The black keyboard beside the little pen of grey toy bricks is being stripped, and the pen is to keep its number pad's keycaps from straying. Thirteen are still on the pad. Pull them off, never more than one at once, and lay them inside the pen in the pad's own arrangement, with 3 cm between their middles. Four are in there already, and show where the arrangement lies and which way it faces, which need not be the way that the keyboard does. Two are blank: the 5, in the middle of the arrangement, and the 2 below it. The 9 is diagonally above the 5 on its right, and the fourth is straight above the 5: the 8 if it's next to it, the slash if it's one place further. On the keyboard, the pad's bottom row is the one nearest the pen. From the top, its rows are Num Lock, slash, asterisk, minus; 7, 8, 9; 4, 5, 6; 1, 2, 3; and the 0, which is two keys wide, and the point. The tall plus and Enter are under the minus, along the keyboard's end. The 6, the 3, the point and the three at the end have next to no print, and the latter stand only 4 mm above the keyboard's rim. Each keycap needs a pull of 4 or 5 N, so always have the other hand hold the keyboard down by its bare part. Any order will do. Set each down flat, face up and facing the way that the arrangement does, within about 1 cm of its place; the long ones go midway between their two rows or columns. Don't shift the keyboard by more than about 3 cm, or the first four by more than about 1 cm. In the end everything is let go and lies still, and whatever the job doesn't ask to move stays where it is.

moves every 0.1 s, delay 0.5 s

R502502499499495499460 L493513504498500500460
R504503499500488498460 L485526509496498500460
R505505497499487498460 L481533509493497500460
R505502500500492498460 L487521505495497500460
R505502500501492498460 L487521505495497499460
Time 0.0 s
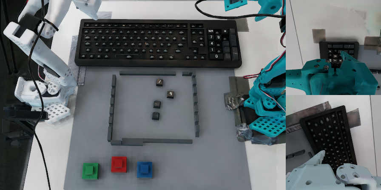C565 R471613357507599512470513406114 L562613356502599512496512401114

R506503499500489498460 L483527509495498499469
R506504498500488498460 L480531510494497499485
R504502500501492498470 L486520506497497499495
R505503499500489498486 L493507502499497500500
R508506497499482498500 L496501501501497500500
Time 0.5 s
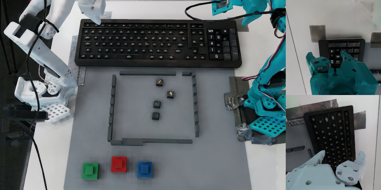C565 R472615355506599509484510402052 L557623360502600506494506400050

R509508496498481498500 L496501501501497500500
R508508496498482498500 L496501500500497500500
R507509497498482499500 L496502500500497500500
R507510498498481499500 L498501500
R506511498498481499500
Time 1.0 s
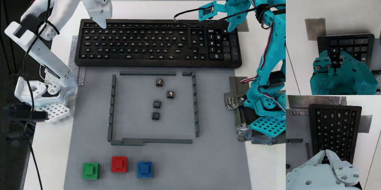C565 R475617354506599508505508400000 L553632363503600499493499400028

R506511497499481499500
R506511497499481499500
R506511498499481499500
R506511498499481500500
R506511498498481500500
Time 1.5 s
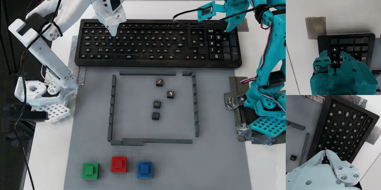C565 R478622351504600505538503408000 L552632364503600499494500400028

R507511498499481500500
R507511497499481500500
R506510497499482500500
R506511498499482500500
R506511498500481500500
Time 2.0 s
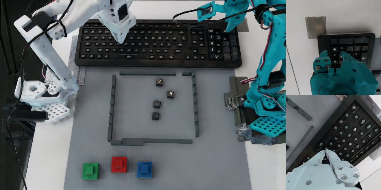C565 R480628350503600503567501426000 L552632364503600500494500400028

R506511497500481500500
R506511497500481500500
R506511498499482501500
R504506499500489500500
R503505501501496499500
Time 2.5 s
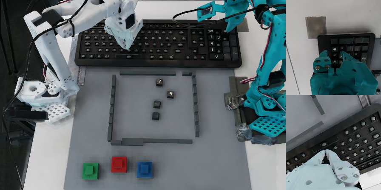C565 R483633348500600501588500453000 L552632364503600500494500400028

R503506502502498498500
R503507501
R502507501
R502507502
R502507501
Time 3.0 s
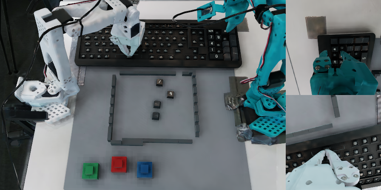C565 R484638346497600498597502477000 L552632364503600500494500400028

R502506501
R502505501
R502505501
R502505501
R501505501
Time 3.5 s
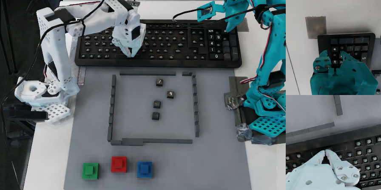C565 R485641346498600499597502477000 L552632364503600500494500400028

R502505501
R502505501
R502505501
R502505501
R502505501
R501505501
R501505501
R501505501
R501505500 L501509499
R500505500 L502518498499499500500
R500505500 L502516496
R501505501 L501511497
R500505501 L502506501499501500490
R500505500 L503504503498501500490
R500505500 L503502503499501500476
R500505501 L502502501499500500481
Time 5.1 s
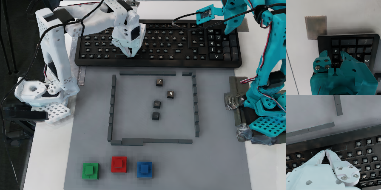C565 R485641346499600500597501477000 L552636364503600501495501400028

R500505501 L502501500499500500485
R500505500 L502501500499500500485
R500505500 L502501499499500500485
R501505500
R500505500
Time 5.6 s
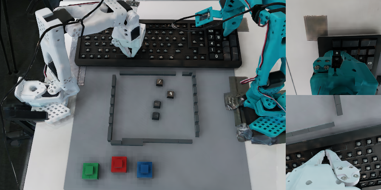C565 R485641346499600500597501477000 L552638365503600500495501400016

R500505501 L500495500500500500490
R500505501 L499491501501500500490
R500505500 L499490501
R500504500 L500489500
R500503500 L499488501
R500502501 L500490502
R500502501 L500490502
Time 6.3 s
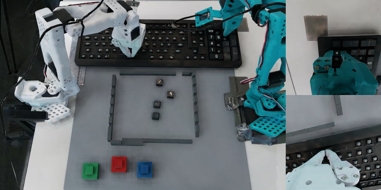C565 R485641346499600500597501477000 L552638365503600499496500400015

R500501500 L500489502
L500491502
L500495502
L500497501
L500497501
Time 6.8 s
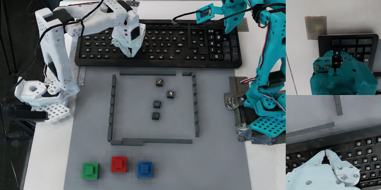C565 R485641346499600500597501477000 L552634364503600498496498400015

L500497501
L500497501
L501498500
hold
hold
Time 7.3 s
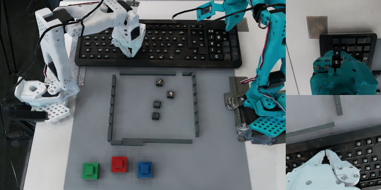C565 R485641346499600500597501477000 L552633364503600498496498400015

hold
hold
L490500489501501500490
L479500479501502500490
L472501473
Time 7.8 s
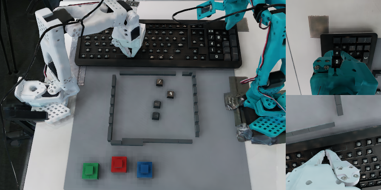C565 R485641346499600500597501478000 L551631365503600500496500400015

L472501473500500500490
L477502477
L477502478500500500490
L474502475
L476502477500499500490
L477502476501499501490
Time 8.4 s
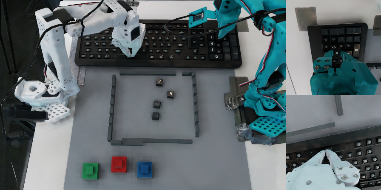C565 R485641346499600500598501478000 L545632357503600500492500400015

L475502474501500501490
L477502476
L477502476500499500490
L476502473
L478502476500499500490
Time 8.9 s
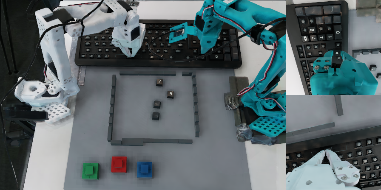C565 R485641346499600500598501478000 L533632346502600500489501401015

L482509482500500500490
L486513486
L489513488
L491510490500500499490
L495510493
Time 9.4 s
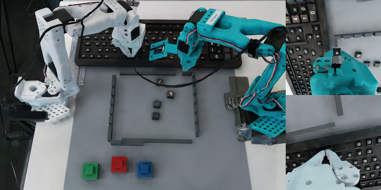C565 R485641346499600500598501478000 L521633334501600502487502401015

L498510495
L500509496
L501510495499498498490
L501510495
L502508496
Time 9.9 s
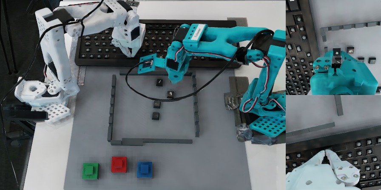C565 R485641346499600500598501478000 L516638329501600501485501401015

L501503496499499499514
L499500495500499500507
L499500495
L501502496
L500501497
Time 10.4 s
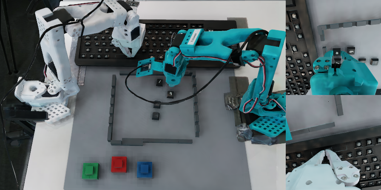C565 R485641346499600500598501478000 L515641329500600502486502401015

L500501497
L500501498
hold
hold
hold
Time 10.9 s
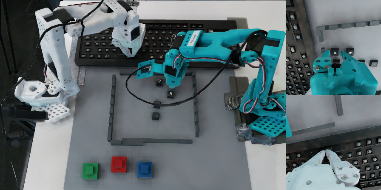C565 R485641346499600500598501478000 L515641328500600501487501401022

hold
L499496499
L496491500
L498486501
L498482504501502502500
L506481511501500501506
L514481519500498501506
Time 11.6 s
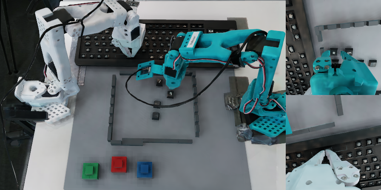C565 R485641346499600500598501478000 L515641327501600501487501401022

L521486525
L525493527500500500500
L523498523
L523498523500501499500
L526499525500499499500
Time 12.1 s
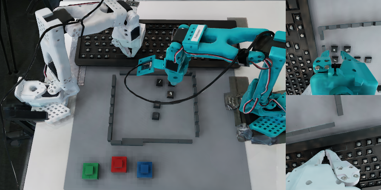C565 R485641346499600500598501478000 L516635328502600501489501401025

L524499521
L524500521499501499500
L525501524
L523500522500501500500
L520502518499500500500
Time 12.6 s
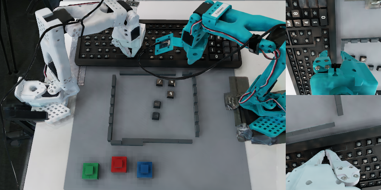C565 R485641346499600500598501478000 L527632341501600502492502400028

L517504516
L514505513
L511504511500500500500
L510502510
L508501509
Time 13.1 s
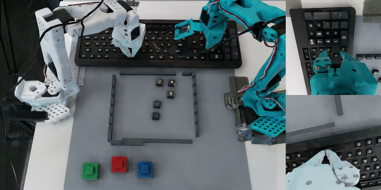C565 R485641346499600500598501478000 L538632351502600501495502400028

L507502508
L507502508
L508501508
L507501508
L506501505
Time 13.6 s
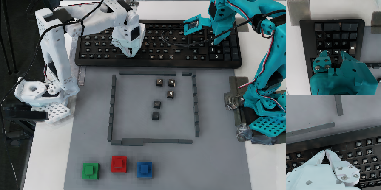C565 R485641346499600500598501478000 L543634355503600499496500400028

L504500503
L503499503
L503500502
L503500502
L502499503
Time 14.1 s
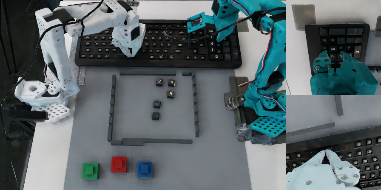C565 R485641346499600500598501478000 L546635358503600500496500400028

L501500502
hold
hold
hold
hold
R500502500 L502504499
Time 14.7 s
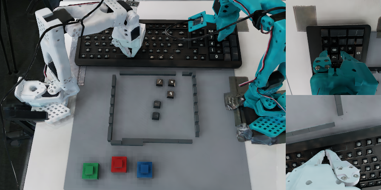C565 R485641346499600500598501478000 L546635359503600500495500400028

R500506500 L503508498499500500500
R500505500 L501510497
R500503500 L499509497498499499500
R500504500 L500506501498500499489
R500504500 L501505504499501500489
R500503500 L501505501498500499476
R500503500 L501504499498500499481
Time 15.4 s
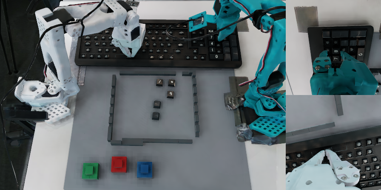C565 R485641346499600500598501478000 L547636359502600501495502400028

R500504500 L501504499499500500487
R500504500 L501504499499500500487
R500504500 L501504499499500500487
R500504500 L501503500
R500503500 L501503500
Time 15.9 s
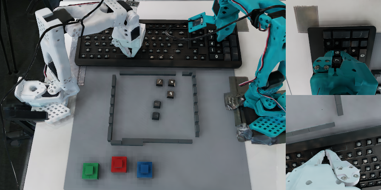C565 R485641346499600500598501478000 L547637360503600501495501400014

R500504500 L500497500
R500504500 L499492500500500500490
R500503500 L498492500
R500503500 L499490500
R500502500 L499488500
R500501500 L499486500
R500500500 L499485500
R500499500 L499486501
L499488501
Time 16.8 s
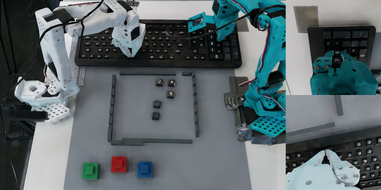C565 R485641346499600500598501478000 L547637360503600499495499400014

L499491501
L498493501
L498493501
L498493501
L499493500
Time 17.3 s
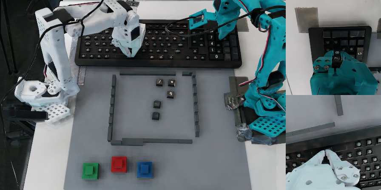C565 R485641346499600500598501478000 L547634360504600498495498400014

L499495500
L499497500
hold
hold
hold
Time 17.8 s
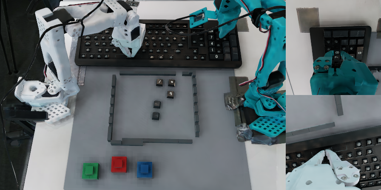C565 R485641346499600500598501478000 L547633360503600499495499400014

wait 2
L489499489501501500490
L478499479
L483500484
L484501484500500500490
L478501478
L474502473
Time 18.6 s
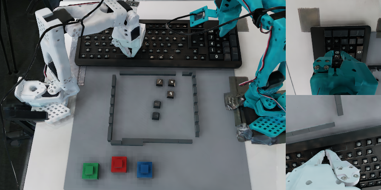C565 R485641346499600500598501478000 L547632360503600500494500400014

L475501474500500500490
L474501474
L474502474500500500490
L475502473
L475501473500500500490
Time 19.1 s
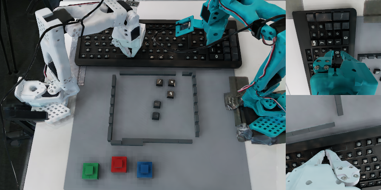C565 R485641346499600500598501478000 L537631350502600501492501400014

L476502474
L475504475
L475507474499500499490
L476507474
L487505484
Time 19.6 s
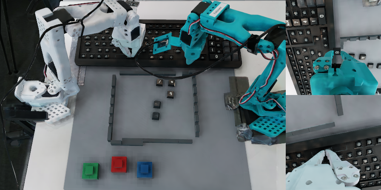C565 R485641346499600500598501478000 L523631338501600501489502401014

L491510488500500499490
L491514488
L490515488500500499490
L492511491
L496511494
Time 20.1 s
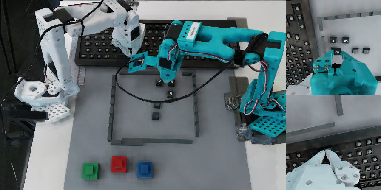C565 R485641346499600500598501478000 L510632326499600502488502401014

L499511496
L501510497
L503510497
L503511497
L503509497
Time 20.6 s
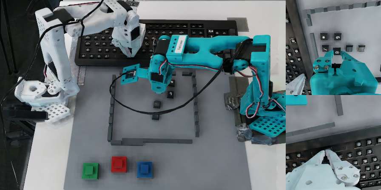C565 R485641346499600500598501478000 L506637322500600501487501401014

L502504496499500498514
L501501495500500499506
L501501496
L501501497
L502502498
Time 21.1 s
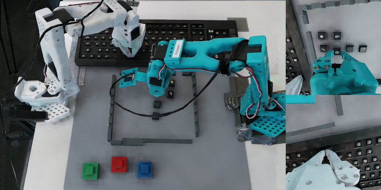C565 R485641346499600500598501478000 L505640322498600502487502401014

L501503498
L502503498
L501501498
L501501499
hold
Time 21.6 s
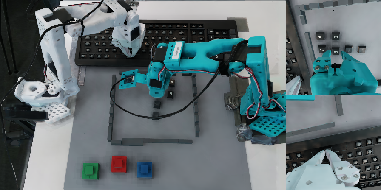C565 R485641346499600500598501478000 L505641321498600502487502401020

hold
L499496500
L500492500
L499486501
L497482502
L504481510500492502506
L513481517500485501506
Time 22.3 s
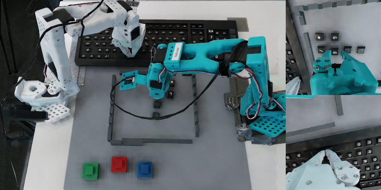C565 R485641346499600500598501478000 L506641320500600502487501401020

L519488522500484500500
L520495523500484500500
L520497524500484500500
L519497524500484500500
L520498523500484500500
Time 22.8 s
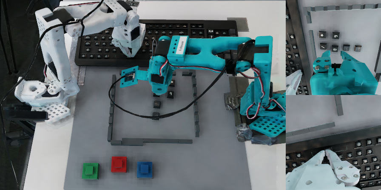C565 R485641346499600500598501478000 L507634322500600502496502400023

L520499523500484500500
L520499523500484500500
L520499523500485500500
L518500520500485500500
L515500517500484500500
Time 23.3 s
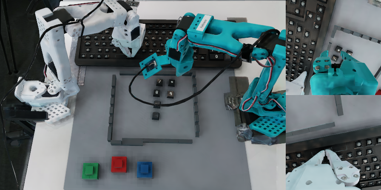C565 R485641346499600500598501478000 L517632332502600501531500405025

L514500516500483499500
L514501516500484499500
L514500516500484500500
L515500517500484500500
L513501515500484500500
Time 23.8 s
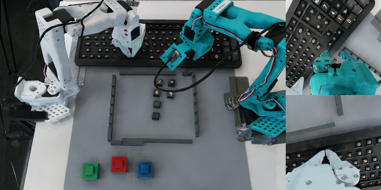C565 R485641346499600500598501478000 L526632342503600501561499421025

L511503513500484500500
L511504512499483499500
L511504513500483500500
L511504512500486500500
L509502511500489500500
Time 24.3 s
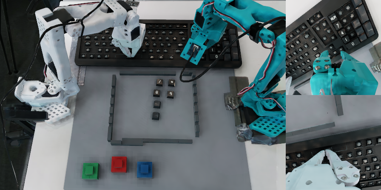C565 R485641346499600500598501478000 L532632349503600502584499446025

L507502509500490500500
L505501506500495500500
L506501505500496500500
L506501507500492500500
L507502507500491500500
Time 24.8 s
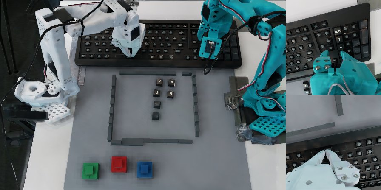C565 R485641346499600500598501478000 L537634354504600501597497475025

L507502507500492500500
L505501505500497500500
L503500504
L503500502
L503500502
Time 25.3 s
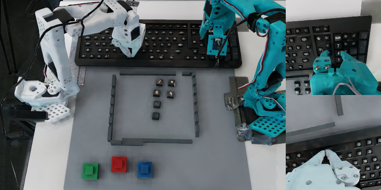C565 R485641346499600500598501478000 L539635356504600502600497491025

L503499502
L503500502
L501500502
hold
hold
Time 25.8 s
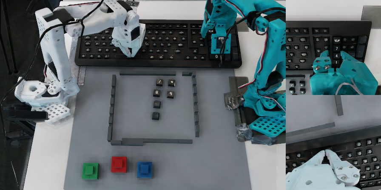C565 R485641346499600500598501478000 L539635357504600501600496497025

hold
hold
R500503500 L502504500
R500506500 L503508500499501500500
R500505500 L501509498
